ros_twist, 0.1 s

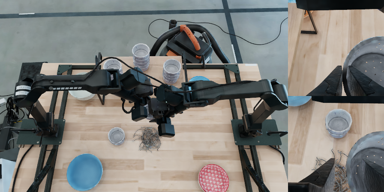R -8 -13 238, -5 63 -78, 100 8 0, 25. L 63 -5 236, 5 -65 -76, -100 -8 0, 6. Camera -298 4 1022, 44 2 -90, 0 -100 -2

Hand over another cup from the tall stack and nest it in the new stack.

right_twist: {linear: {x: 0.002, y: 0.005, z: 0.006}, angular: {x: 0.00, y: 0.00, z: 0.00}}
right_gripper: {position: 0.028}
left_twist: {linear: {x: 0.000, y: 0.000, z: 0.000}, angular: {x: 0.00, y: 0.00, z: 0.00}}
left_gripper: {position: 0.000}
